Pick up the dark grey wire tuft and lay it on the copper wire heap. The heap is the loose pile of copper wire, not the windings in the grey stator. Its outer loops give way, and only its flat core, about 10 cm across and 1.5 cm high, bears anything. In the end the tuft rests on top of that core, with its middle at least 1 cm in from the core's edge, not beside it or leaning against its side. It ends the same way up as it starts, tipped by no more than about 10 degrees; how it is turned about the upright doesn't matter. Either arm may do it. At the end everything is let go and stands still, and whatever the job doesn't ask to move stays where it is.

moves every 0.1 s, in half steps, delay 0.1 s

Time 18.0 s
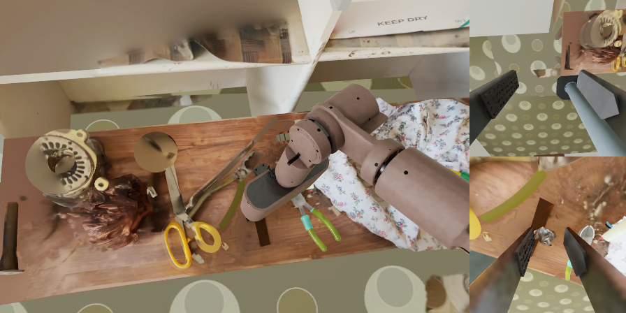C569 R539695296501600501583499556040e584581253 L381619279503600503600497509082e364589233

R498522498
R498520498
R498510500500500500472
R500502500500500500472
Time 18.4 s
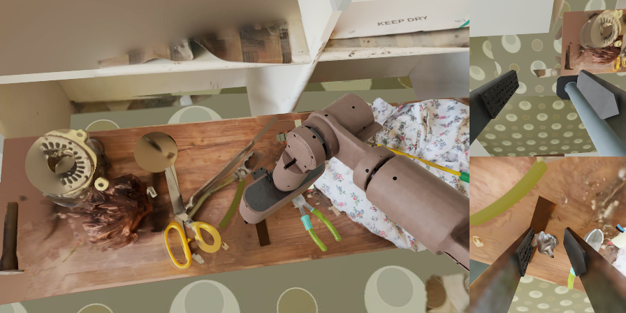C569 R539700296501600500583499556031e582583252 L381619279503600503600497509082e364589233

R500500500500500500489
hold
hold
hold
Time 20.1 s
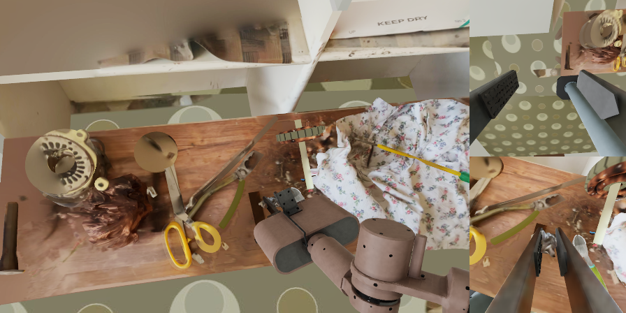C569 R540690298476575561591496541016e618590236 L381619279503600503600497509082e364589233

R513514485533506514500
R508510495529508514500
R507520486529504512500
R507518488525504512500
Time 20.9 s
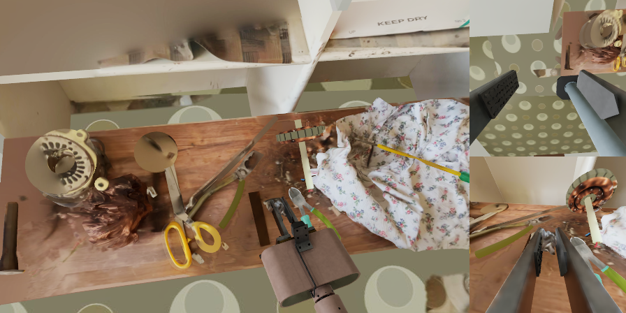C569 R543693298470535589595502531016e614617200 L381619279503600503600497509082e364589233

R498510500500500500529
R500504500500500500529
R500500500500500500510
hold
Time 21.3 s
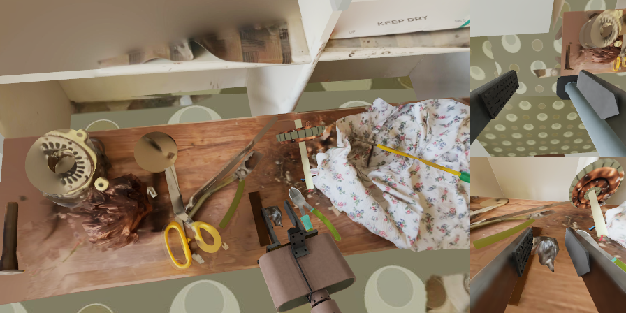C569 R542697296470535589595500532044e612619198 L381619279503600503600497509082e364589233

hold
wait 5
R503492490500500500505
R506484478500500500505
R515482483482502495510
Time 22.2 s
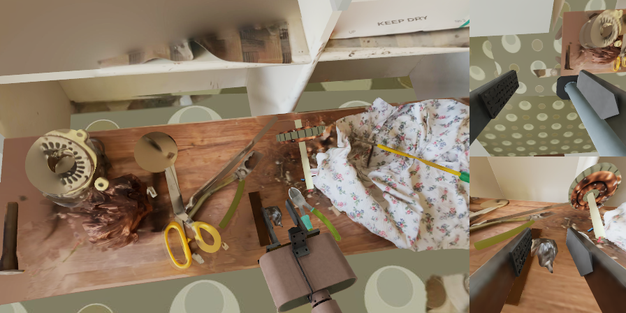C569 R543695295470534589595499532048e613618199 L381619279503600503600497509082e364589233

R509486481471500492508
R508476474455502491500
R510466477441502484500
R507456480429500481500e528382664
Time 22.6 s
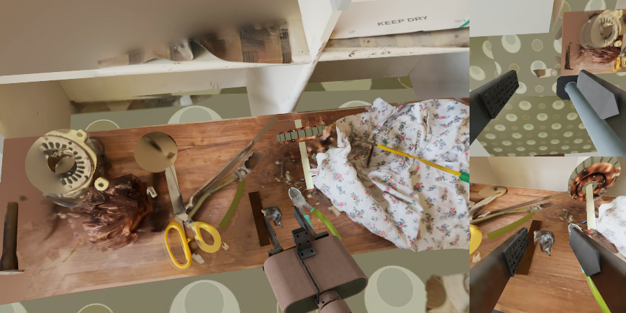C569 R544693291474552581595498532057e622612203 L381619279503600503600497509082e364589233

R503454486441500484500e510396639
R501456490455498487500e497416604
R500470504482500495500
R500490506
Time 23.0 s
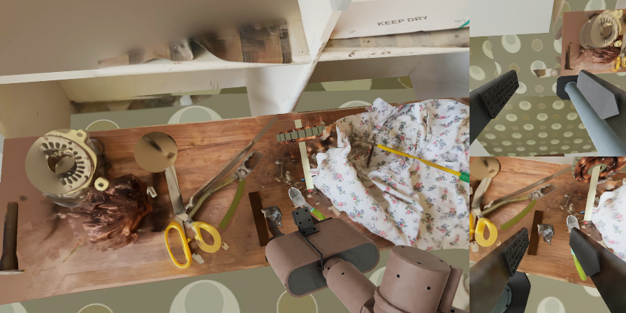C569 R545685288481581555595500532057e625594228 L381619279503600503600497509082e364589233

hold
hold
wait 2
R498512506
R495524514
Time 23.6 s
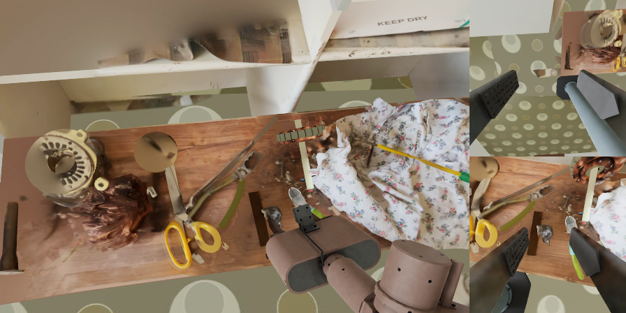C569 R545684289482582555595500532057e625593229 L381619279503600503600497509082e364589233

R490538521500498500488
R486550529500496500488
R488544523500498500495
R491532517
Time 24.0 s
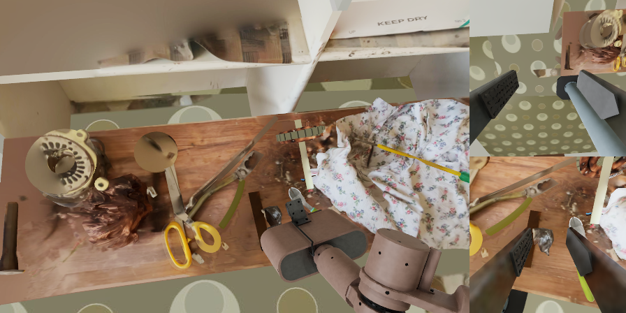C569 R544693293482582554595499533047e621596230 L381619279503600503600497509082e364589233

R493524514
R491516511
R498508506500500500466
R498502502500500500466
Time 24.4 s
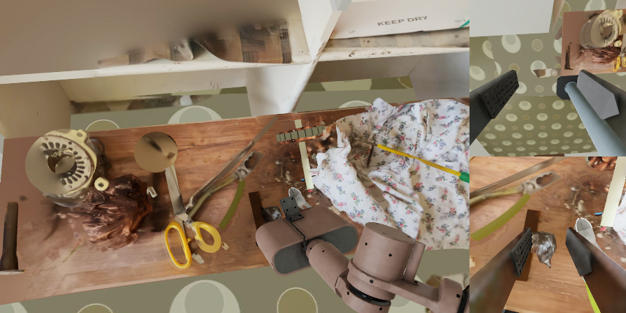C569 R543698296482582554594499533046e617598230 L381619279503600503600497509082e364589233

R500500500500500500487
R500500500500500502494
R500500500500500500494
R500500502500500500494
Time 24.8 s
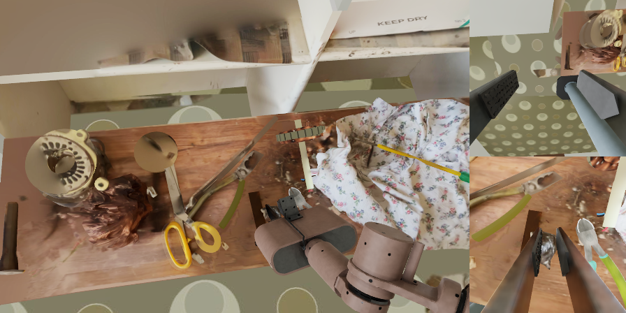C569 R542698296481582554594500533018e617598230 L381619279503600503600497509082e364589233

R502500500500500500504
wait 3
R498488500
R498476498
R490452497
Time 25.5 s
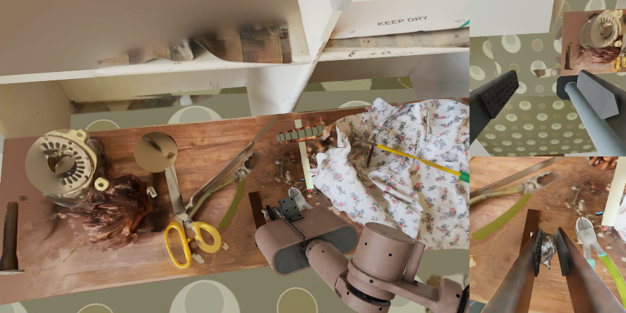C569 R542697295482582554594499533018e617597231 L381619279503600503600497509082e364589233

R482434497
R454422493500492500500
R433416489500486500500
R411426490502482502500
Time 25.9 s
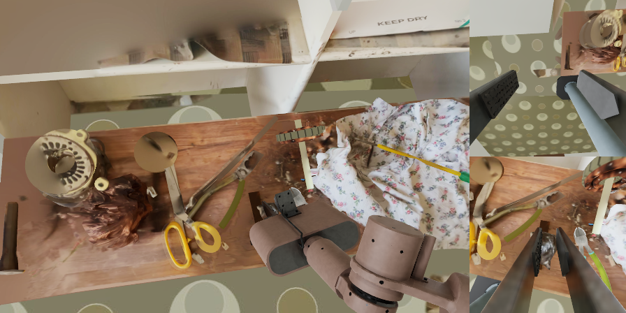C569 R536683294480582553593499536018e617593235 L381619279503600503600497509082e364589233

R394440490502478502500e448498530
R383458488500476500500
R379470487500476502500
R374480489500474502500
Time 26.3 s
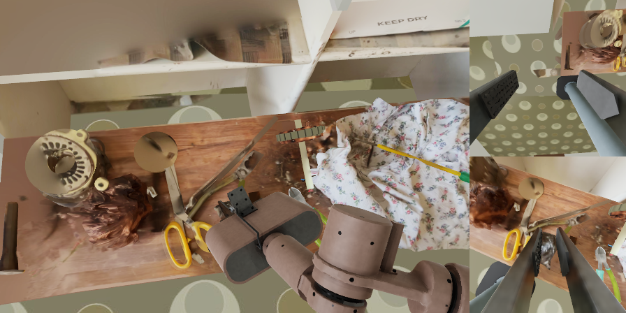C569 R514672291471582550586499551018e606592241 L381619279503600503600497509082e364589233

R374488489500474500500
R374498491500476502500
R374504493500476502500e406516499
R382514494498480500500e404520491
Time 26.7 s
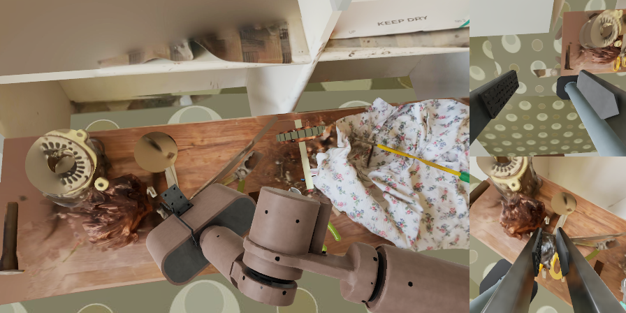C569 R492671290463582544576499565018e591592246 L381619279503600503600497509082e364589233

R386522496498486502500
R408524497500490502500
R428524499
R452520501
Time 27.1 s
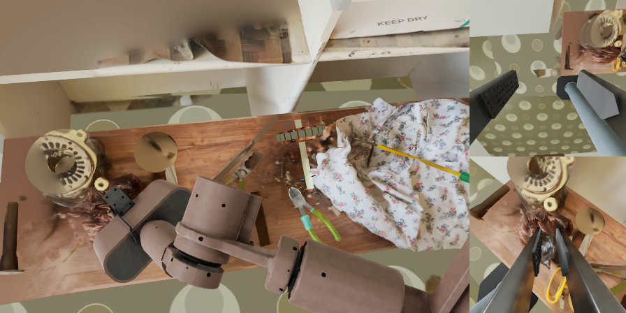C569 R469675290458582540567499574018e572594244 L381619279503600503600497509082e364589233

R470516500
R484508499
R496502500
hold
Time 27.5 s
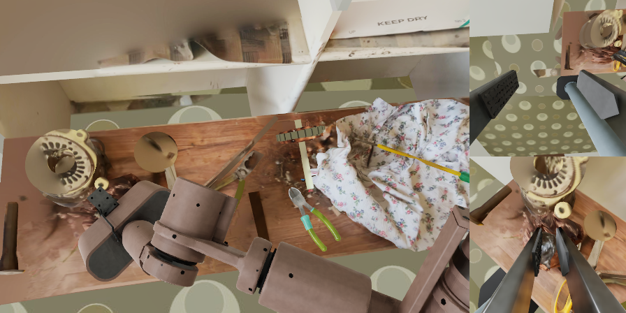C569 R463678291458582539567499574018e565595242 L381619279503600503600497509082e364589233

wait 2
R494510504
R489520507
R483538513
R479554517
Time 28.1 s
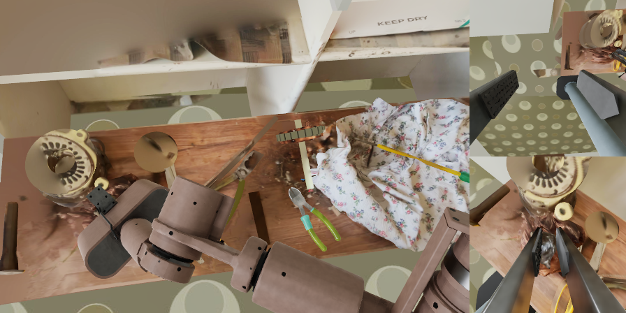C569 R461681293458582540567498574018e562595241 L381619279503600503600497509082e364589233

R481550511
R485542507
R492530503
R494522500
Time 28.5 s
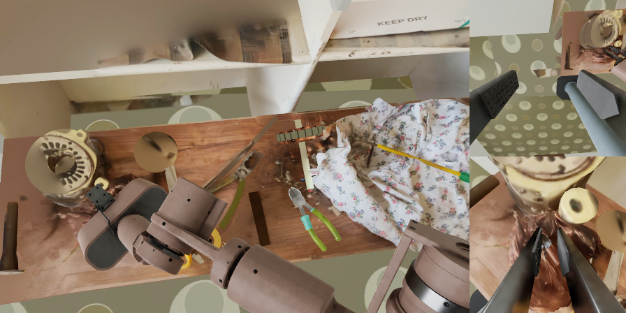C569 R459691296458582540567498574018e554596237 L381619279503600503600497509082e364589233

R496518502
R494514500
R496508500e491508487
Re497508492
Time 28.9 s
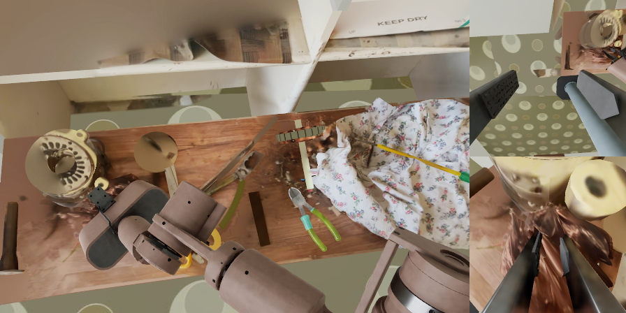C569 R458694296458582540567498574018e550596236 L381619279503600503600497509082e364589233

hold
hold
hold
R500500500500498500527
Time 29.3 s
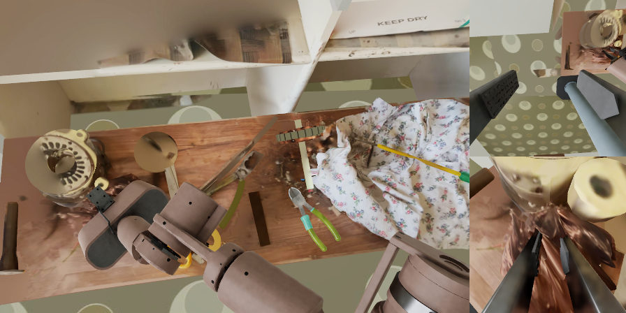C569 R457695296458582540567499574018e550597234 L381619279503600503600497509082e364589233

R500502500498498500527
R500500500498500500509
hold
hold
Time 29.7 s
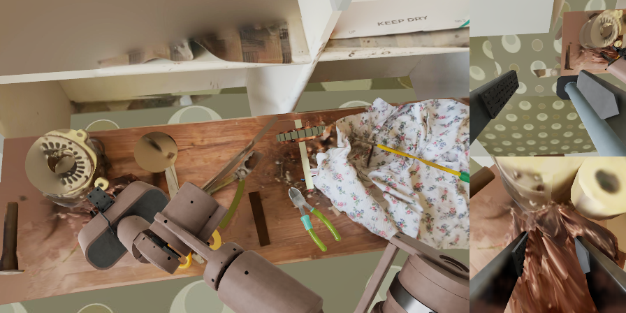C569 R457695295458582539567500574044e550597234 L381619279503600503600497509082e364589233

hold
R504494496
R507486492
R515472487502500500506
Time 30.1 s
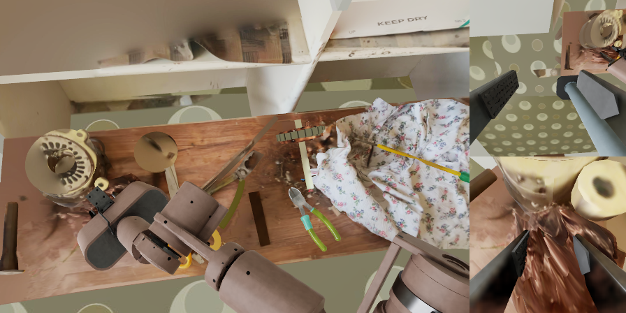C569 R457694295457582538567500574044e550598235 L381619279503600503600497509082e364589233

R523462484502500500506
R532446478502498498508
R540434473500498498506
R540428473
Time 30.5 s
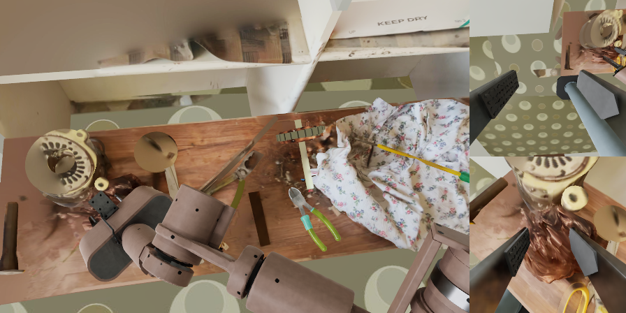C569 R462684290457582539567500574055e562599238 L381619279503600503600497509082e364589233

R540428473e557502510
R532440478e544504505
R527452482
R517466487
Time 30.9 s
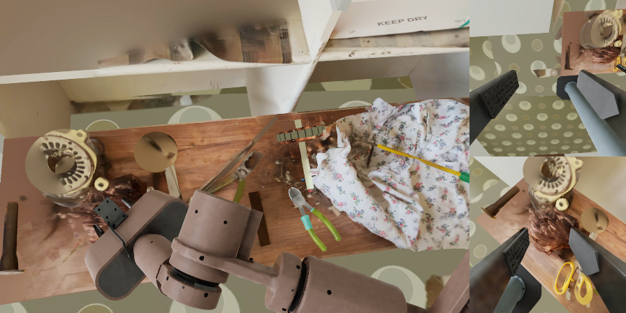C569 R469670284457582538567500575055e573598241 L381619279503600503600497509082e364589233

R513478493
R504490496
hold
hold
